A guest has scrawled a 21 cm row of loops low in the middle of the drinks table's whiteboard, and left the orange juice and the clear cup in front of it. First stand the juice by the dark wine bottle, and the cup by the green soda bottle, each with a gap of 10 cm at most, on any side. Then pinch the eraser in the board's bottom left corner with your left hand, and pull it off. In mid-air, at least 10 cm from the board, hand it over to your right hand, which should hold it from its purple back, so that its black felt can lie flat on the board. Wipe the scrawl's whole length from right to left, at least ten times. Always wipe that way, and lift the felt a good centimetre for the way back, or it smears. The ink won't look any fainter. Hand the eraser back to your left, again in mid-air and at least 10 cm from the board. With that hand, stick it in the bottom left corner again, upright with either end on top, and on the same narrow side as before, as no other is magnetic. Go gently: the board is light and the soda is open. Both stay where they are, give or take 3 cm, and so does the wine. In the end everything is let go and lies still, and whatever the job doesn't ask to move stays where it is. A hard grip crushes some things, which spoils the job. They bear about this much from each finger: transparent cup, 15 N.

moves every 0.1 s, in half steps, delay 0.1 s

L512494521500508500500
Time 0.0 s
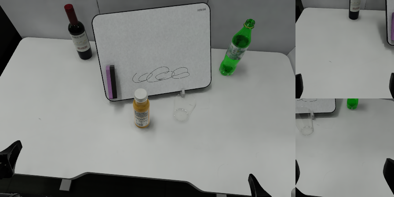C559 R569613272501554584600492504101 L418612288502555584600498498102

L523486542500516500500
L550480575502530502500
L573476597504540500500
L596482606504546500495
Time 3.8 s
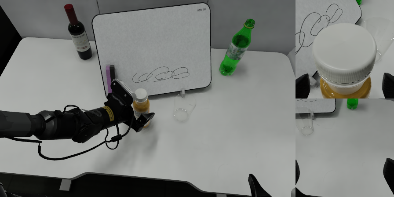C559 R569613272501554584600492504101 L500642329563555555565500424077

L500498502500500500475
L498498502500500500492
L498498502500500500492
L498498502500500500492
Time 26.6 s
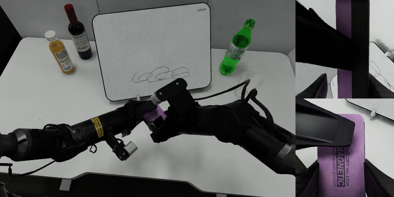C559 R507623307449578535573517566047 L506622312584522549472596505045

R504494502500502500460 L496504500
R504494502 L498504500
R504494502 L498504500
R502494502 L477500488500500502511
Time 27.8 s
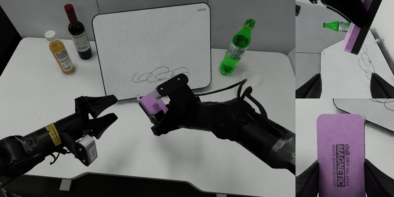C559 R509625316453576545576510564047 L481614310576522562497595470057

R548556646552512480490 L389512534410432427500
R554556643558508478490 L390516524415432421500
R555556641564504477490 L393518515419430416500
R550552625566496479490 L404520504427436419500
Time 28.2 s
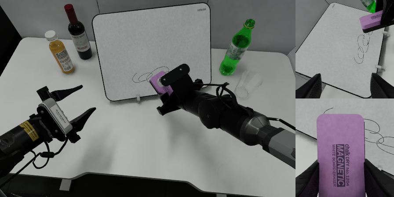C559 R516634339464564568580484558047 L463613317558527577552561440057

R542550608566490481490 L409520500433438421500
R530542577559486488490 L431520497449452435500
R522536552551484492490 L449520495462462450500
R511520525534488496490 L471518495479480472500
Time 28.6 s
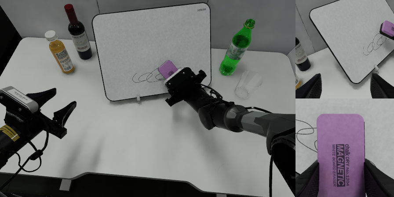C559 R523642356466541584575458551047 L450613318544531584587511451057

R505510508518494498490 L485514496489490489500
R502504500506498497490 L494512497494496499500
R504506498 L496510498
R504510498 L496510498
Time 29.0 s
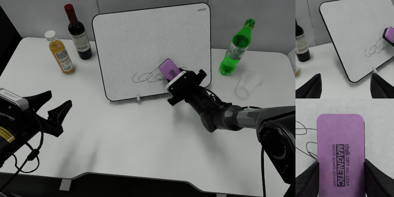C559 R524643359463533587572452549047 L448613317542532585590499457057

R504508498 L496510498
R504508498 L496508498
R504506498 L498506498
R504504498 L500504498
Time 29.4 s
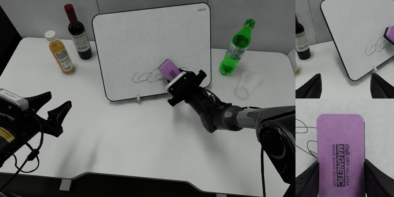C559 R524644359463533587572451550047 L447614317541533585590499457057

hold
hold
hold
hold
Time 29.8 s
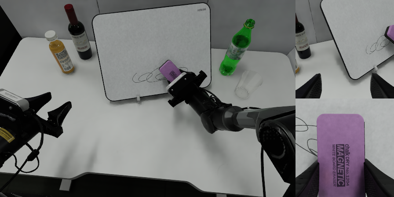C559 R524644358463533587572451549047 L447614317541533585590499457057

R527500505
R555498510
R594500518
R615500522
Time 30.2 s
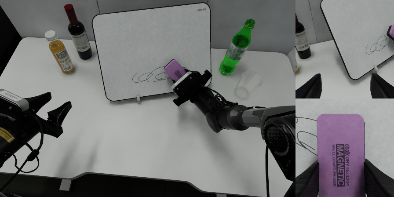C559 R531645360464533587572451549047 L447614317541533585590499457057

R609504526
R594506532
R546508531
R507510529
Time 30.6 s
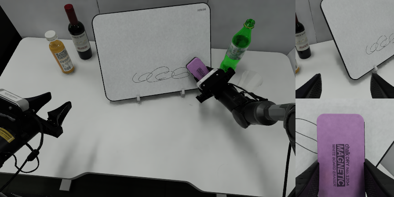C559 R549646364464534587572451549047 L447614317541533585590499457057

R470508519
R451504513
R426498504
R413494497
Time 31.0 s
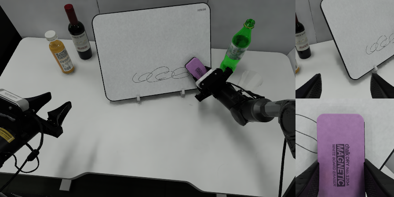C559 R546649366463534586572452550047 L447614317541533585590499457057

R396492491
R388496484502500500490
R383500480
R383504478
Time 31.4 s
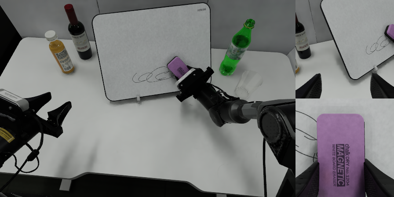C559 R529647365462531587572451549047 L447614317541533585590499457057

R383504478
R381500481
R379496481498502502490
R379496481
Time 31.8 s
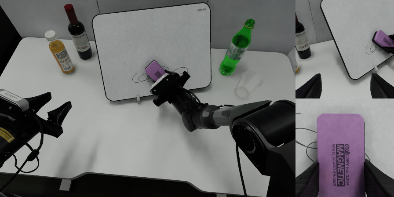C559 R510648361462532587572450549047 L447614317541533585590499457057

R383496480
R385498480
R404500482
R422500484
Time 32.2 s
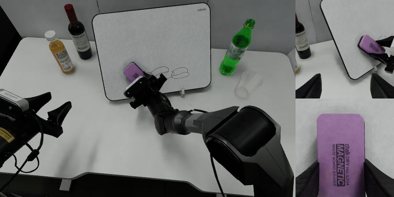C559 R491648358464531588573450547047 L447614317541533585590499457057

R453488471
R475474458
R486476465
R490478479
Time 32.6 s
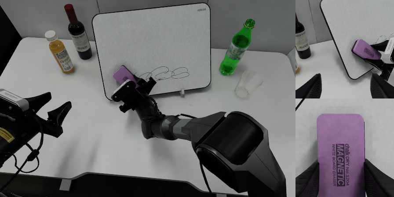C559 R485647354464532588572450548047 L447614317541533585590499457057

R491486489
R491490491
R489490493
R489488493
R491490493
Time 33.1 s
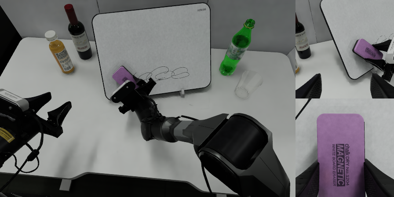C559 R485646353464532588572450548047 L447614317541533585590499457057

R494494497
R496498498
hold
hold
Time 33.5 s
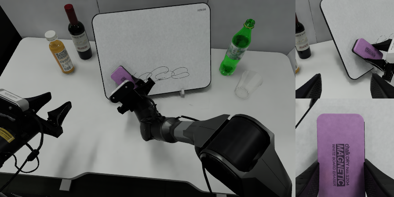C559 R484645352463532587572451549047 L447614317541533585590499457057

hold
R533498507
R568498511
R623500521
R666500532
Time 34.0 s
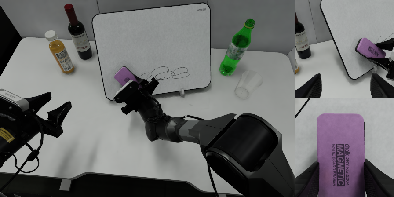C559 R489645353463533587571451550047 L447614317541533585590499457057

R693498538
R701494537
R697494533504498502490
R690496530
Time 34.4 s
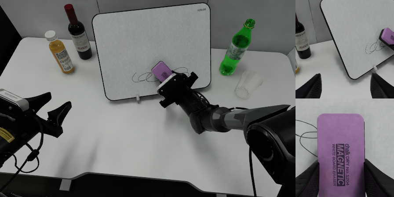C559 R522645359465534587572451549047 L447614317541533585590499457057

R654502530
R622510531
R558516534
R514524533
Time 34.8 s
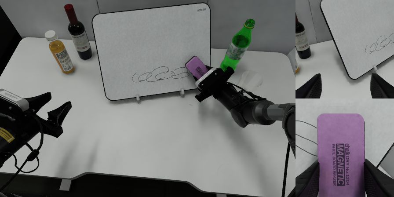C559 R549646365465533587572450548047 L447614317541533585590499457057

R474522521
R455516511
R430508502
R419504495
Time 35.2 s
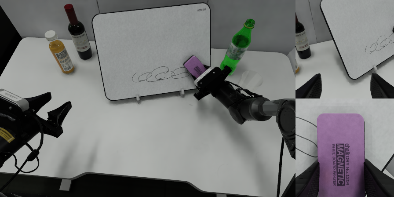C559 R545649367463533587572451549047 L447614317541533585590499457057

R400506489
R392510483
R389512480
R389514478
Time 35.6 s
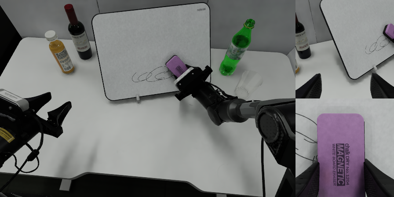C559 R528647366462531587572450549047 L447614317541533585590499457057

R389512480
R389510482
R389508482498502502490
R389508482
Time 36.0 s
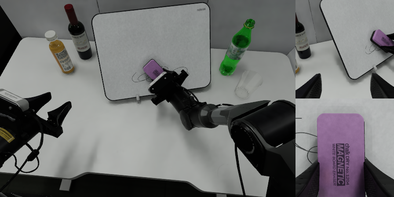C559 R508648362462531587572451549047 L447614317541533585590499457057

R391508481
R396508483
R416510487
R435510491
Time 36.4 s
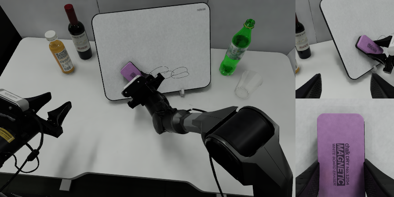C559 R489647358462531587572451549047 L447614317541533585590499457057

R465498478
R488484463
R535484474
R573484490
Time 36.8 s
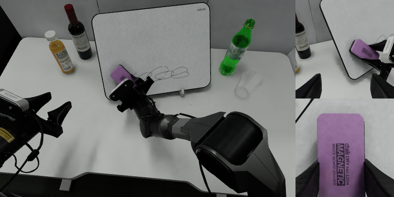C559 R483646354462532587572451549047 L447614317541533585590499457057

R628492512
R670496530
R695496537502502502490
R701494537
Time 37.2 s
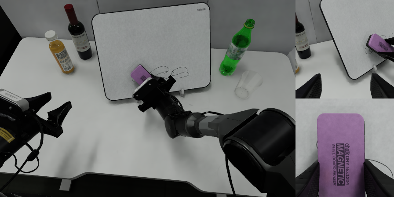C559 R504646355464534587572451550047 L447614317541533585590499457057

R697494533
R690496530
R654504532
R622510533502496502490
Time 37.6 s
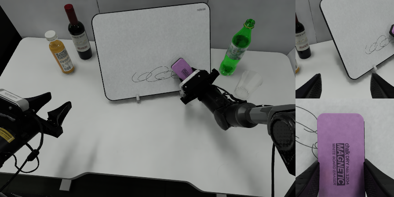C559 R539645362465534587573451548047 L447614317541533585590499457057

R558516534
R512524533
R472522521
R455516511
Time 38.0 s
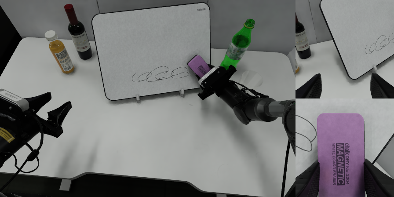C559 R549648367464534587572450549047 L447614317541533585590499457057

R432510501
R419504495
R400506489
R389510482
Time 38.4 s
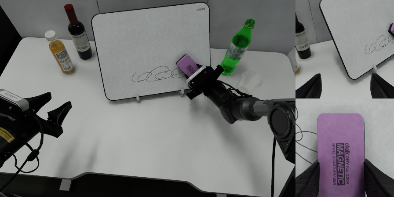C559 R538648367463532587572451549047 L447614317541533585590499457057

R389514480
R389516478
R389512480
R389510482498502500490
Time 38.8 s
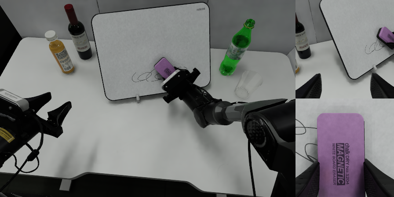C559 R518648364462532587572451549047 L447614317541533585590499457057

R389508482
R389508482
R391510481
R396510483498502500490
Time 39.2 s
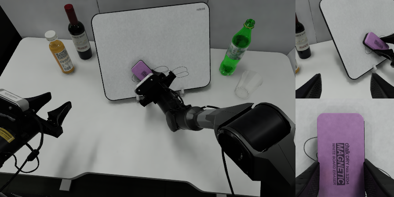C559 R496647360462532587572451549047 L447614317541533585590499457057

R416510487
R435510491
R465498478
R490482463
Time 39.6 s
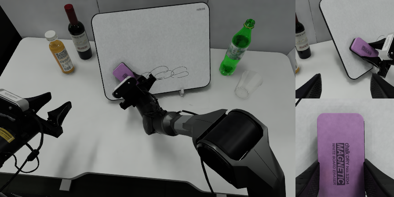C559 R484647357462532587572451549047 L447614317541533585590499457057

R499486470
R502490484
R504498496
R506502499
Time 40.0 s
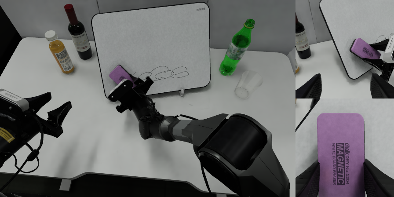C559 R483645353463532587572451549047 L447614317541533585590499457057

R504502500
R504500500
hold
hold
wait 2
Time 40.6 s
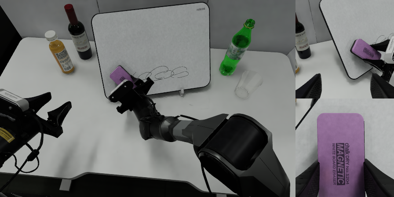C559 R483645353463533587572451549047 L447614317541533585590499457057

R537496504
R571494506
R625494519
R664496533
R689498538
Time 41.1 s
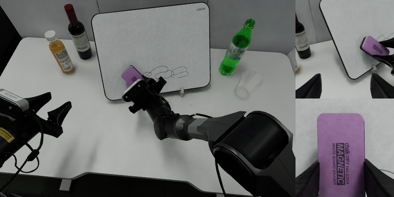C559 R497645354463534587572451549047 L447614317541533585590499457057

R697498535
R691498534
R684498531500496500490
R650504532
